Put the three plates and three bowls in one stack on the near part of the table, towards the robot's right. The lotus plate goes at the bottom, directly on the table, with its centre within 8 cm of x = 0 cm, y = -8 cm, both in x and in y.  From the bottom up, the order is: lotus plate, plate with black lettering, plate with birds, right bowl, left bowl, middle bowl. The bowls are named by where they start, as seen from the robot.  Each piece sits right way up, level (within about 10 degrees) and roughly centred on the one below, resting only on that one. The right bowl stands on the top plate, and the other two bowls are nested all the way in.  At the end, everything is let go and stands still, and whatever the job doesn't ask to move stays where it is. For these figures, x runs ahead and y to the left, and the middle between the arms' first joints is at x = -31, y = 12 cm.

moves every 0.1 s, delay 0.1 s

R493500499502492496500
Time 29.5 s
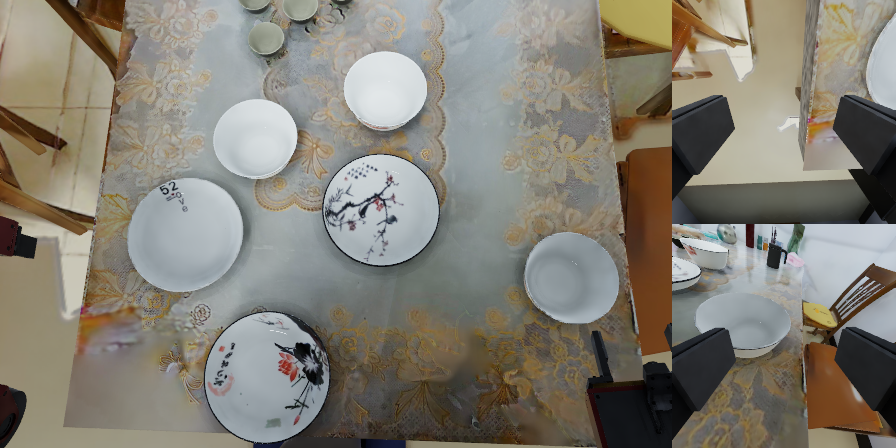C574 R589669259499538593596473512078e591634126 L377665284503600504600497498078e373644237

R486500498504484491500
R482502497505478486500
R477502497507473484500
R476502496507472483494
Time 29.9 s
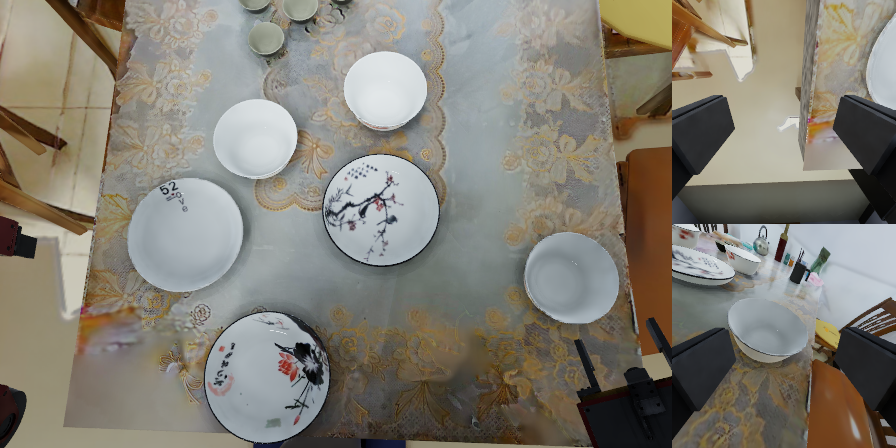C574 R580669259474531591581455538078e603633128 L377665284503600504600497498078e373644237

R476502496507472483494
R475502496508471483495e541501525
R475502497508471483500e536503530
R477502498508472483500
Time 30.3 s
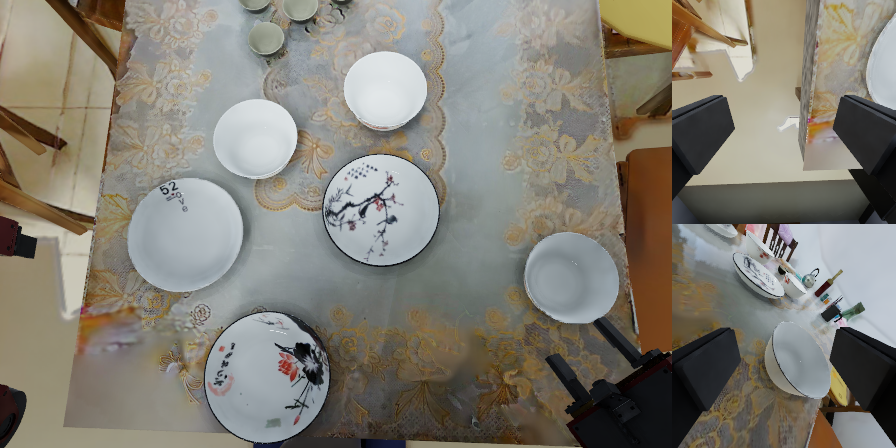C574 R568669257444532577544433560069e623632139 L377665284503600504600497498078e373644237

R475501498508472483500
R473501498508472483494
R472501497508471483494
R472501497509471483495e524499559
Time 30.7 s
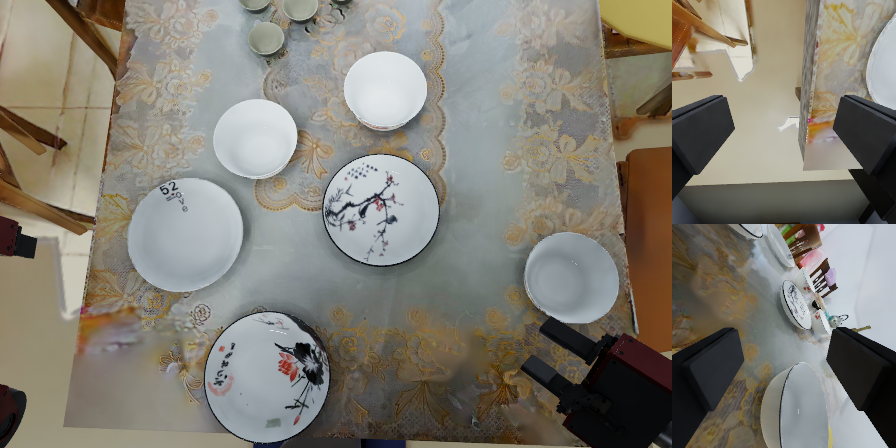C574 R555670254425542551497421561063e638631160 L377665284503600504600497498078e373644237

R471500499509472483500e513503561
R468499500509472484494
R465498500510472484495
R456498500510473484493
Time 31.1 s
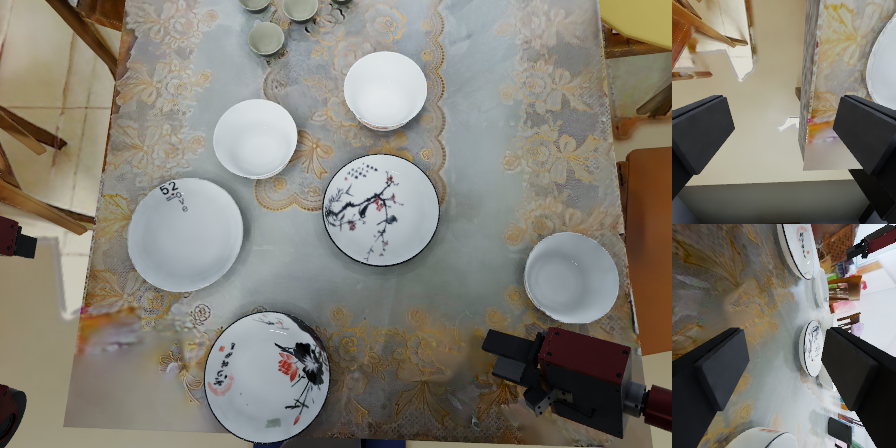C574 R540672252421558521453421540055e640633188 L377665284503600504600497498078e373644237

R448497499510472485494
R441497498508476488492
R436500497507480490493
R436506494506480491492
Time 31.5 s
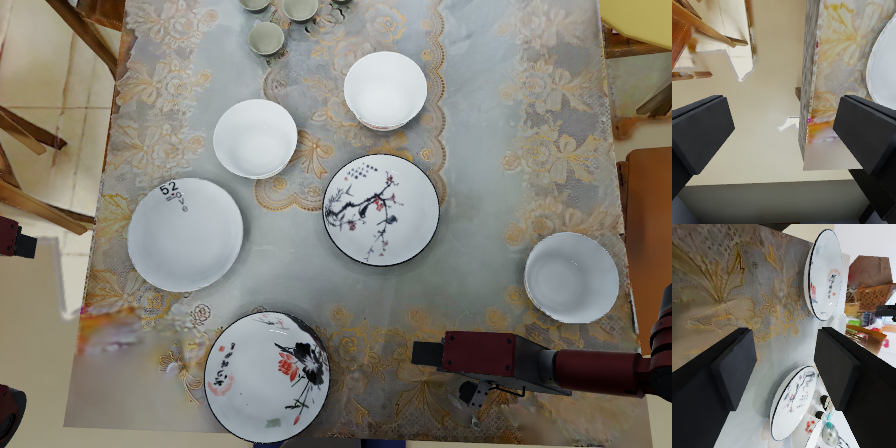C574 R517673250432573501428432510043e624637219 L377665284503600504600497498078e373644237

R438510493505481491493
R451512494505485493494
R463512495504488495500
R481507497501494497500
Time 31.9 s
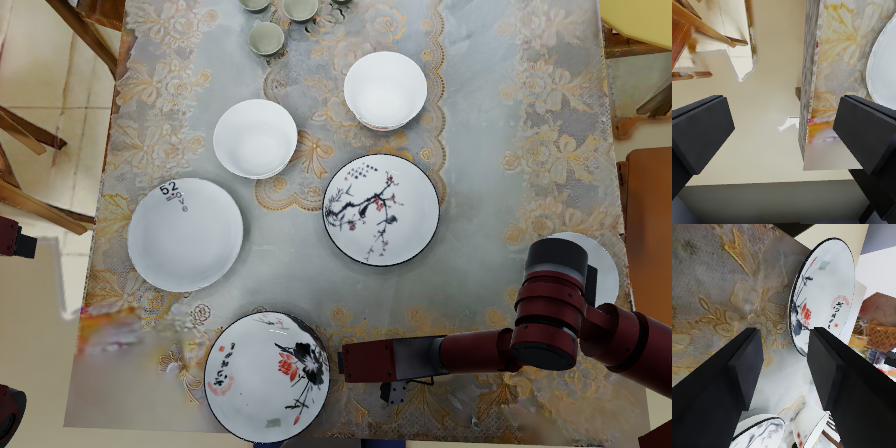C574 R496679248442581491420441488033e603637236 L377665284503600504600497498078e373644237

R494500499
hold
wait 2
R496510497
R491520495
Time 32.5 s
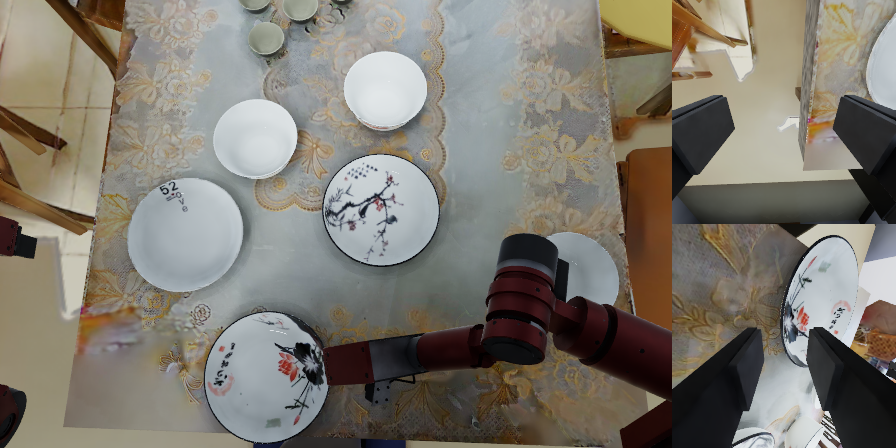C574 R494681248442581491420441487033e598637237 L377665284503600504600497498078e373644237

R488522495500499500490
R487521495500499500490
R490516496500500500491
R492511497500500500494
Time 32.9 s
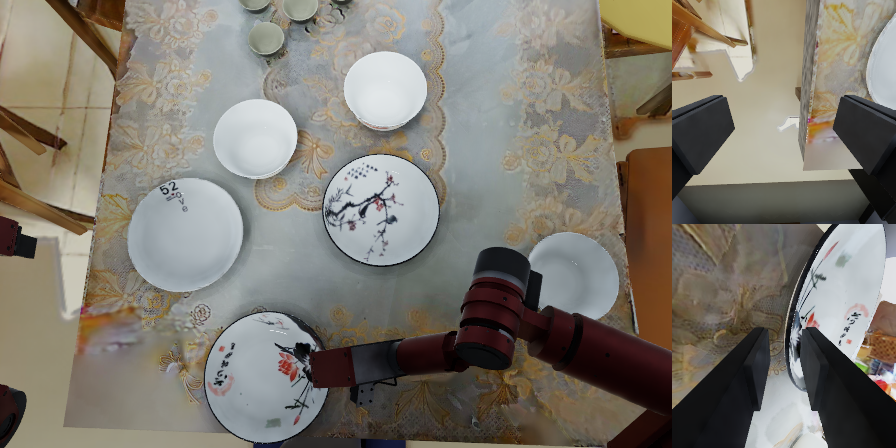C574 R489690246442581490420441487018e594640235 L377665284503600504600497498078e373644237

R496506499500500500483
R499501499500500500484
hold
hold
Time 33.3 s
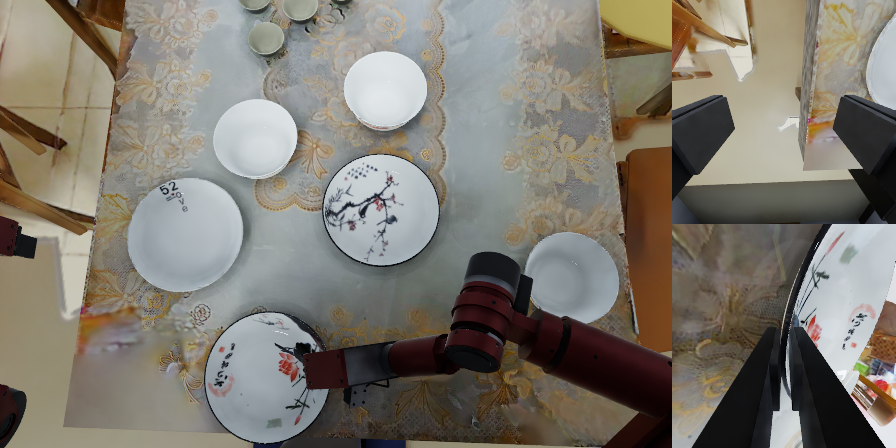C574 R487691246442581491420441487005e593640235 L377665284503600504600497498078e373644237

hold
R504491501
R508481502
R510472504
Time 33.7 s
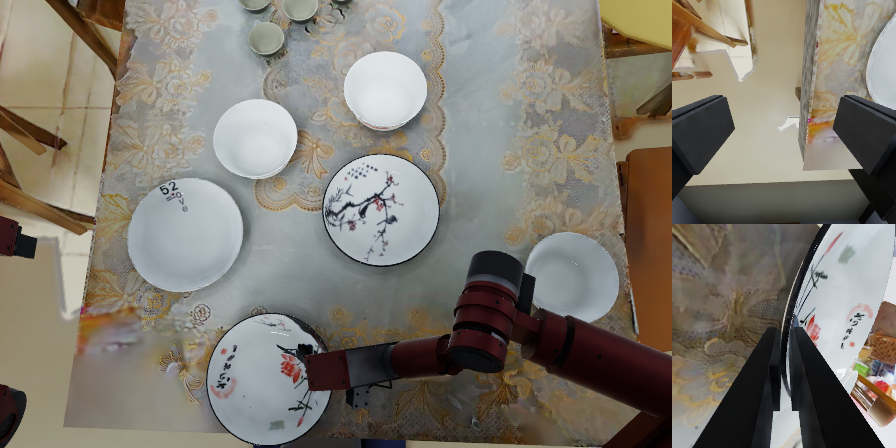C574 R489687246442581490420441487005e594639236 L377665284503600504600497498078e373644237

R511467504
R506481503
R501496502
hold
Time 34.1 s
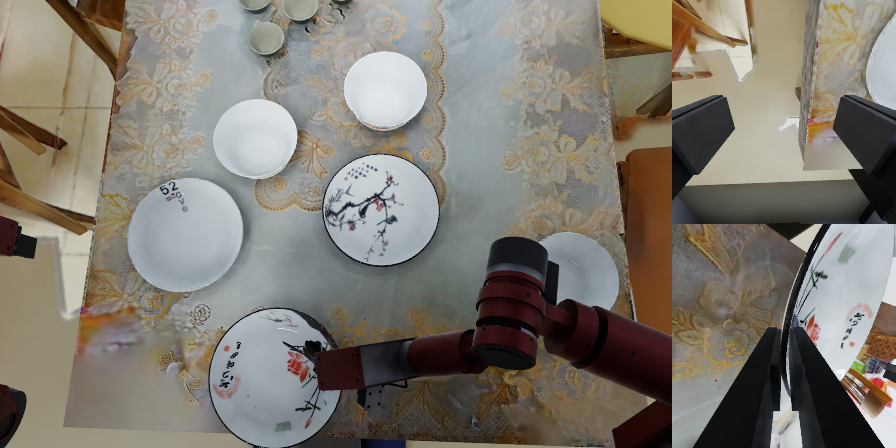C574 R492679246442581490420441487005e597636238 L377665284503600504600497498078e373645237

hold
R512500502500502500496 L517509507499500490487
R524500503500504500496 L534517514499500480487
R537502505499507500496 L545524518498500473477
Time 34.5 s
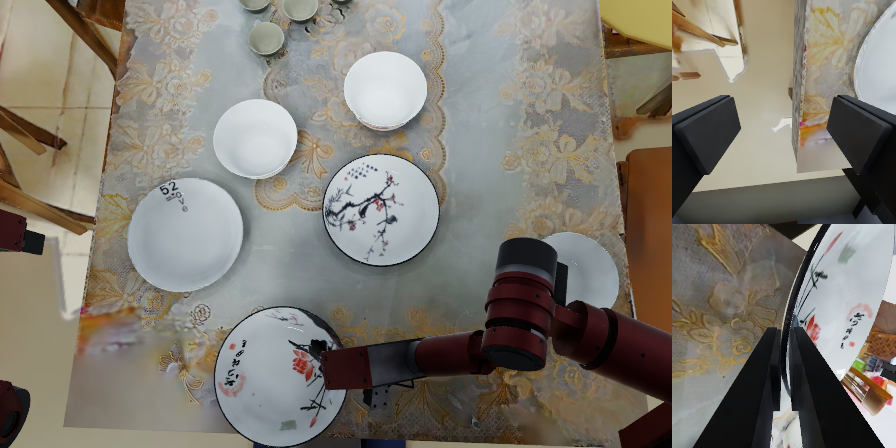C574 R497678247442581492420441489005e603637236 L385669287518598503598482498065e375645236

R545503506499509500496 L553529521497500468479
R552503507499510500496 L543526516497500473483
R556503507499510500496 L532521512498500480488
R557504507500510499496 L516511506499500490500
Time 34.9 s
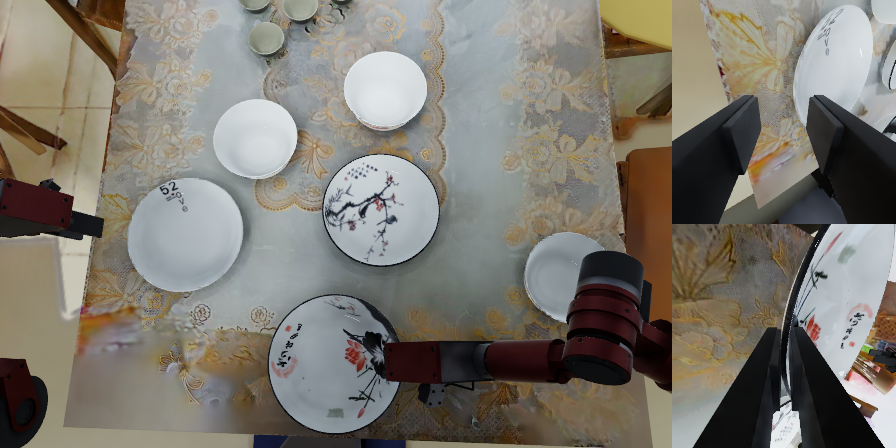C574 R518679250441580499420441501005e620636225 L404680295556583500583444499033e380646235

R557504507500510499496 L503503500
R555506506499510500496
R554508506499510499496
R539518503499507499496
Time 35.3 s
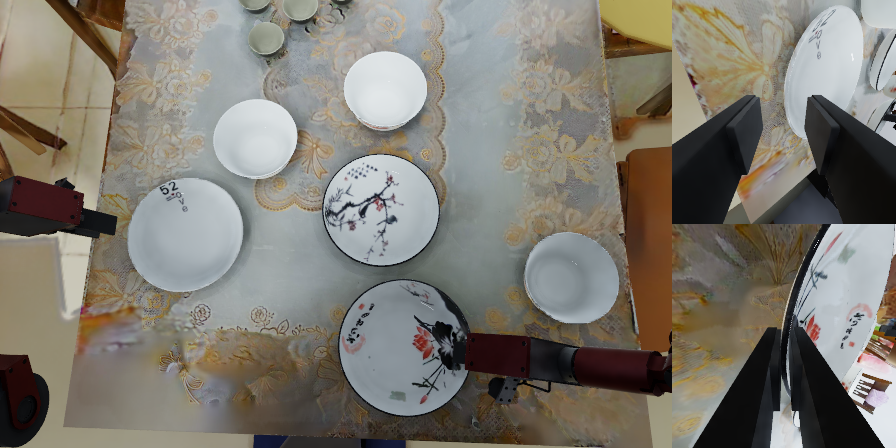C574 R541681252441581508420441513005e636633211 L405681295557582499582443499033e380646235

R523526501499504500496
R510521499
R503515499
R500507499
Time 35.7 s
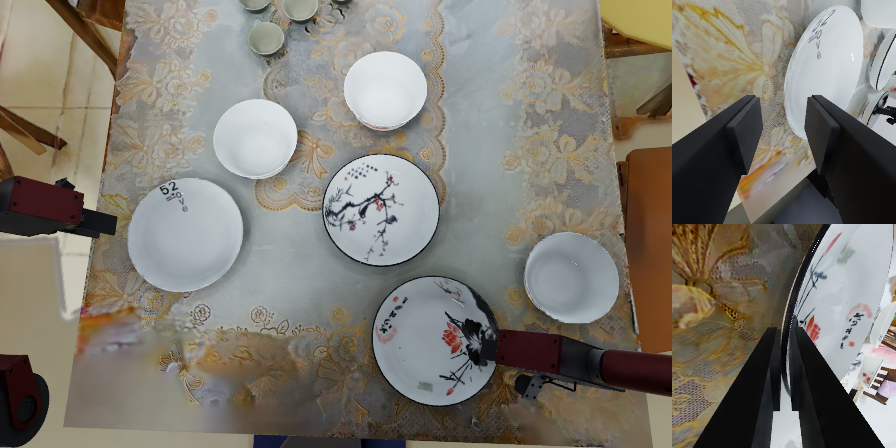C574 R547689253442581510421441516005e640632203 L405681295557582499582443499033e380646235

R499502499
hold
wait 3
R500500500500500500514 L507509502
R500500500500500500512 L515518504
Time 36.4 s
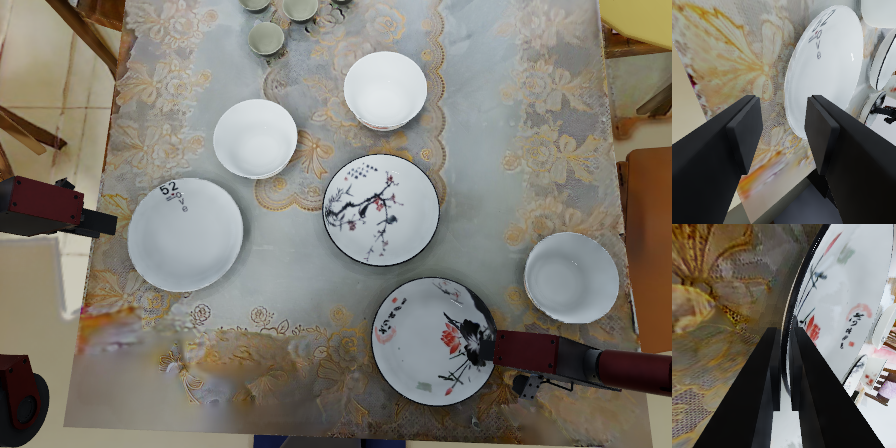C574 R547690253442581509421441516010e640632203 L406682296557582500582443499033e381647234

R507491498500500500510 L516520501500500500490
R513482497 L515520499500500500490
R522469500500502498508 L512516499499500500492
R529459502500503497507 L509512499499500500494
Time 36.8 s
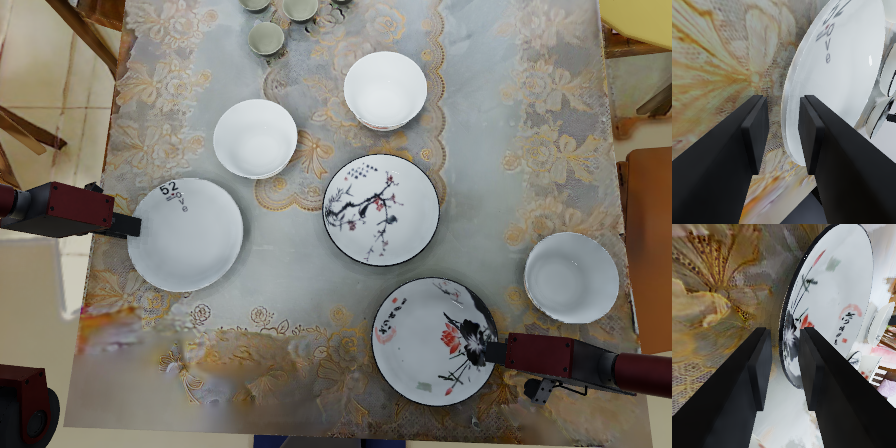C574 R552682251442581509421442518025e643628202 L412690296557582500582443499018e383648232

R533455510499507493505 L504506499500500500482
R536454517498511490500 L501502499500500500483
R543466525499511490505
R550480528499512489500
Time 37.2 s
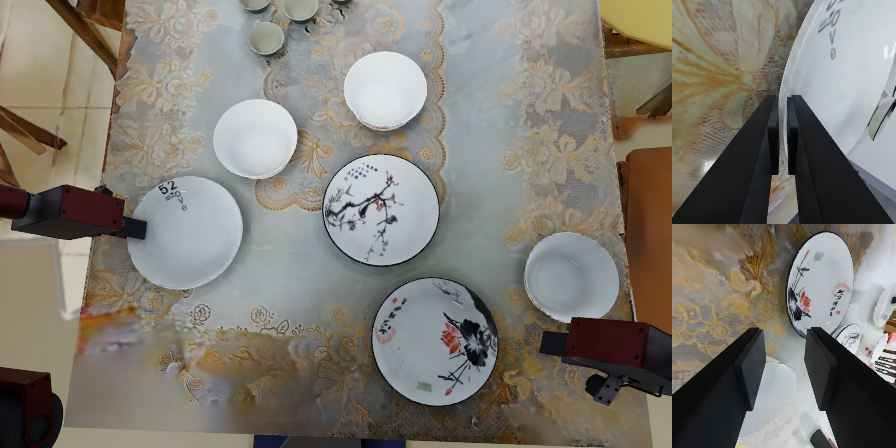C574 R569665257455588512417453531033e648619204 L414692296557582500582443499005e384648232

R551497527498512490500 L502489496
R549511527498511491500 L505478493
R539516519498509492505 L508469492
R528516513498507494505 L508464491
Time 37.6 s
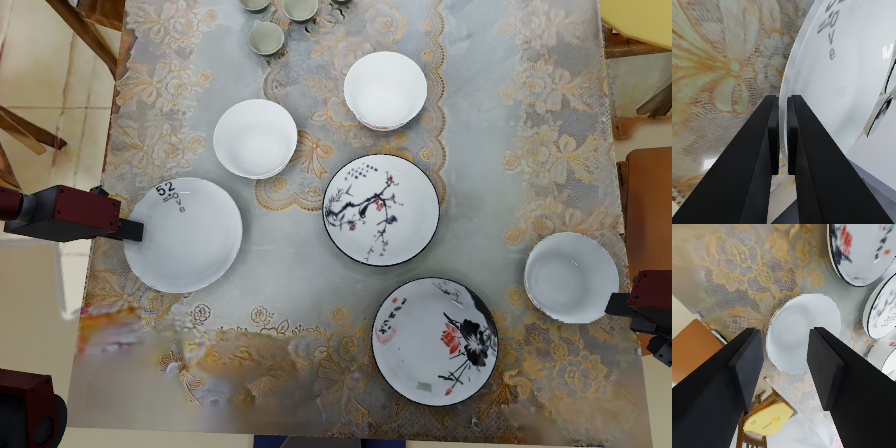C574 R589668267470594516418466546037e650615205 L415683293557582499582443500004e386648232

R514510506499503497500 L505479497
R502502501 L502495501
hold
hold
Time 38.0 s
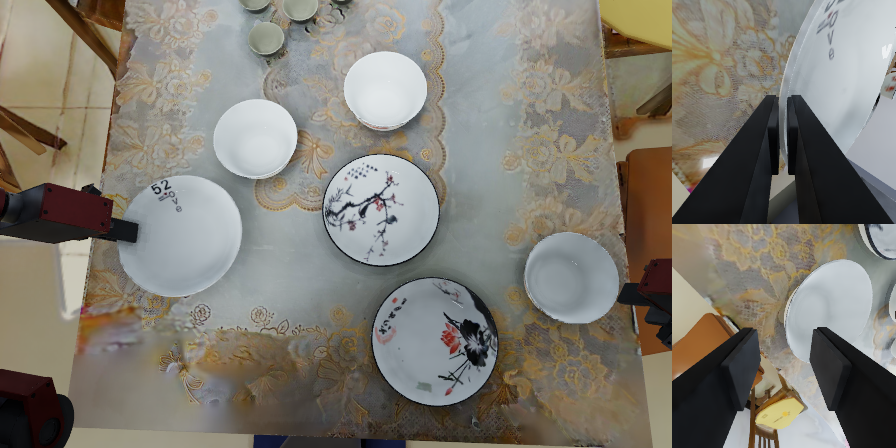C574 R592670269473595516418469548038e650615205 L416678292557582500582443499004e390648232

L514499496500502500497
L527499492500503500497
L540499488500504500497
L548498485501505501497
L554497483501506501497
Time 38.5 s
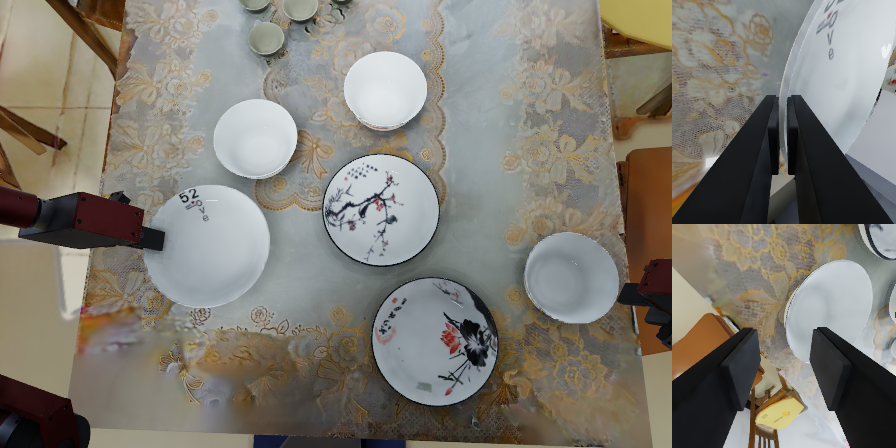C574 R592670269473595516418469548038e650615205 L432678287556583497583444494004e398648229

L557497482501506500497
L557497482501506500497
L556498482500507501497
L557497482500507501497e515497497
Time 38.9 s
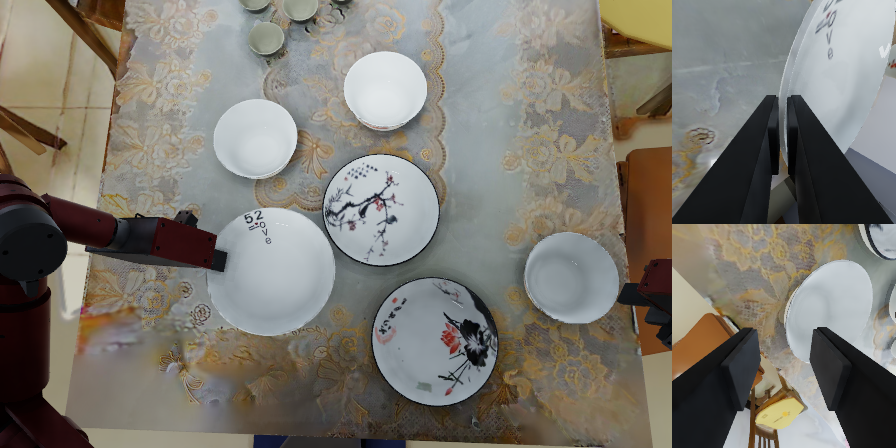C574 R592670269473595516418469548038e650615205 L456677280554584493583446486004e409647226

L557497482501506500497e511497500
L554499482501506501497
L555498482501506501497
L556496483501507501497e513487509
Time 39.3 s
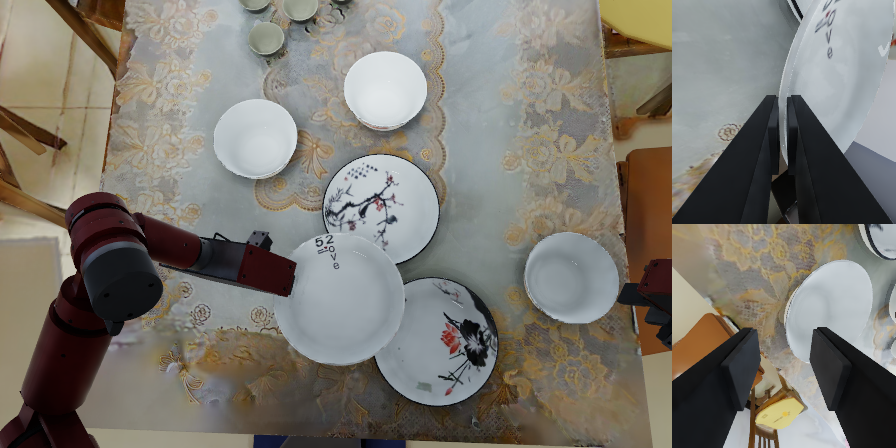C574 R592670269473595516418469548038e650615205 L481676272552585490582447478004e416644226

Re500500500 L531497490500504501497e498493513
L528499492501504502497
Re500500500 L523500493e502493509
L530498490501503500497e504489511
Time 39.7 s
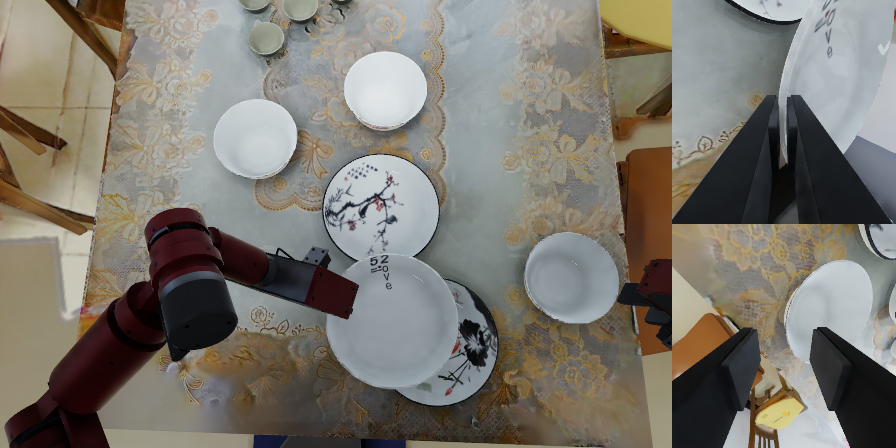C574 R592670269473595516418469548038e650615205 L495675267551585487581447473004e420639229

L544503488502505501497
L537512489501505501497
L523522493
L510520496e495497508
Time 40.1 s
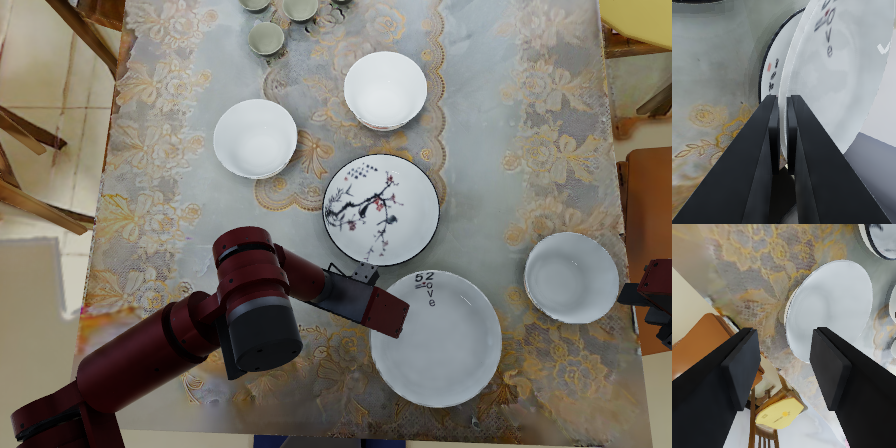C574 R592670269473595516418469548038e650615205 L510681263549586486580449468004e424635232

L502514498e490499511
L496509503
L498502501
hold
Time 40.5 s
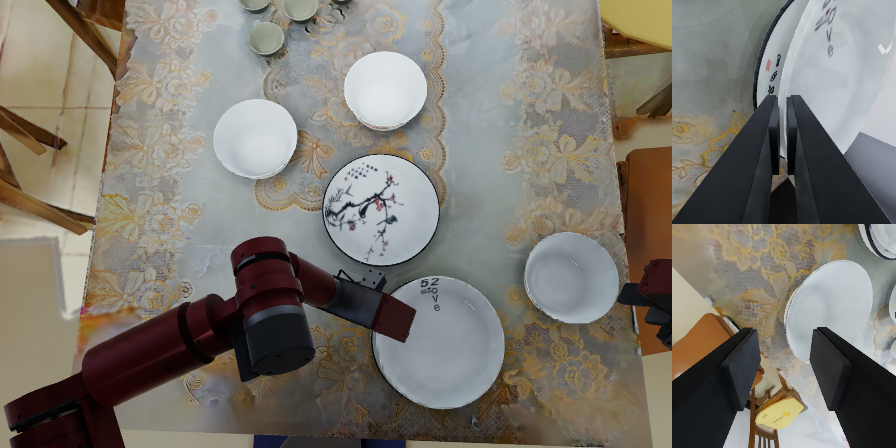C574 R592670269473595516418469548038e650615205 L510684263549586485580449467004e422634233

hold
L500500500500500500514
L500499500500500500509
L491494503500500500510
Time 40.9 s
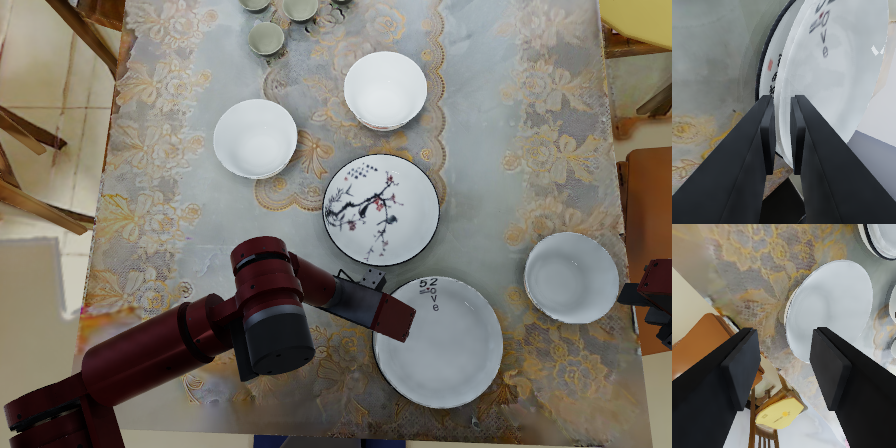C574 R592670269473595516418469548038e650615205 L510684263549586485580449467014e421635234

L483489506500500500506
L475481518500496499509e480502513
L469474529499491499508e476500517
L466485544499484499500
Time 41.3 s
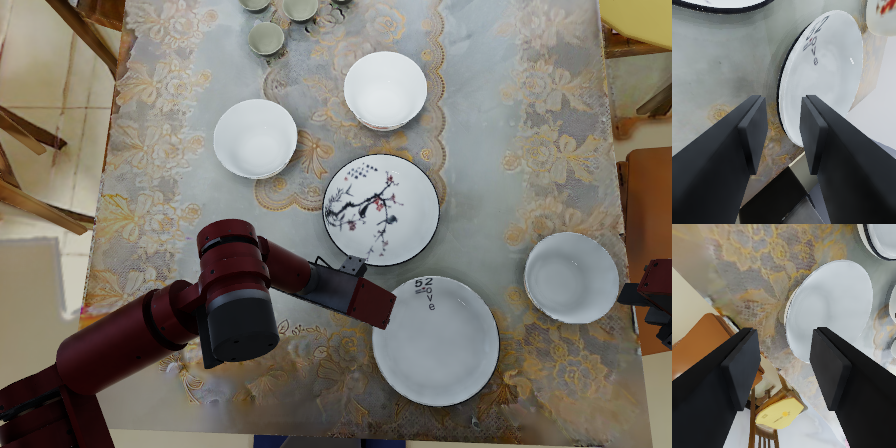C574 R592670269473595516418469548038e650615205 L500676270551585487581448473027e415636237

L467495554499479497500
L467504554498478497500
L468510553498477497500
L474514540498482498505
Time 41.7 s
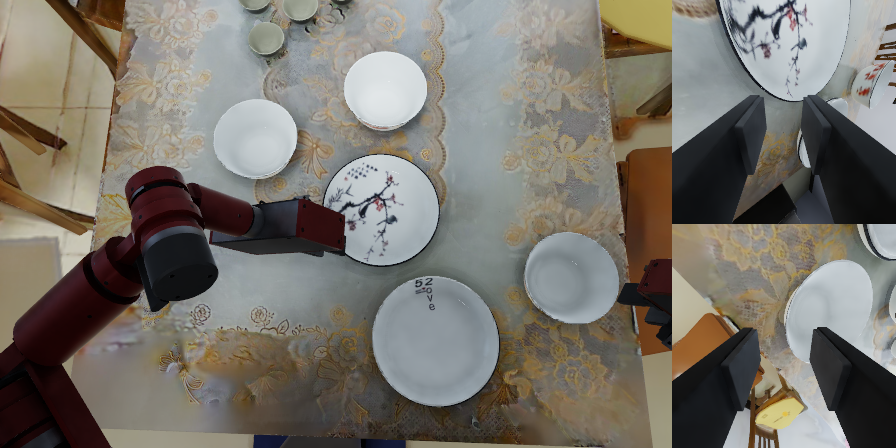C574 R592670269473595516418469548038e650615205 L487676293557582504582443503027e407637240

L481516528498487499505
L490510515499493500500
L497503503
hold
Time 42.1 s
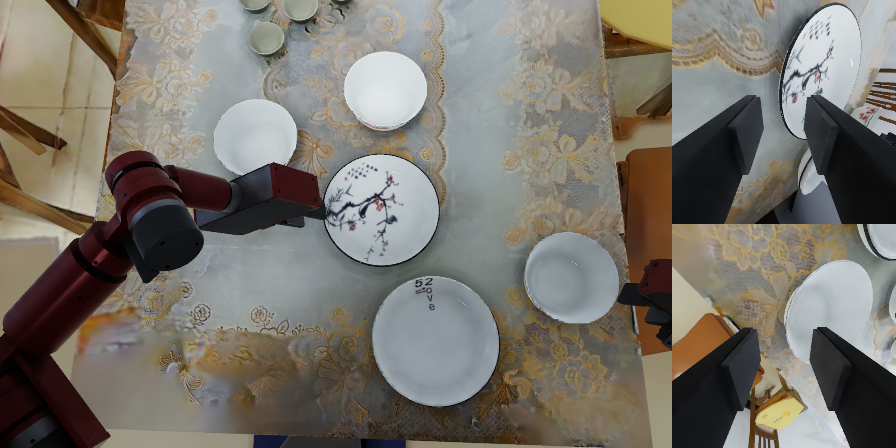C574 R592670269473595516418469548038e650615205 L482680301556582509581443513032e405638241

hold
L504510502
L509520504
L511521503500500500490
L512518502500500500490
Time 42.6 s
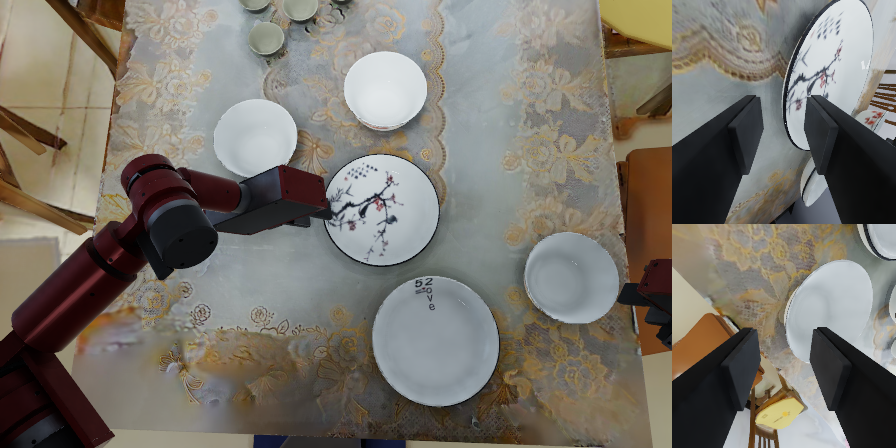C574 R592670269473595516418469548038e650615205 L485687302557582510581443513024e406637241

L510514501500500500492
L508510500500500500495
L504505500500501500483
L501501500500501500484e497498504
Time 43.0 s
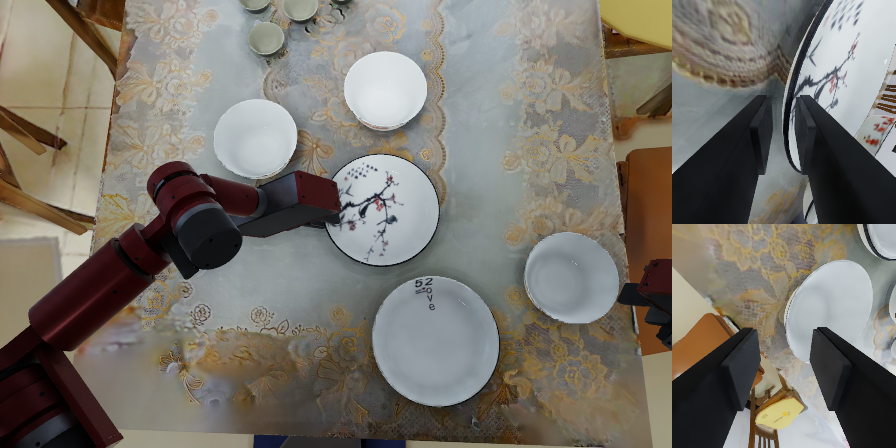C574 R592670269473595516418469548038e650615205 L489691302557582509581443513004e408635241

hold
hold
hold
L501488496
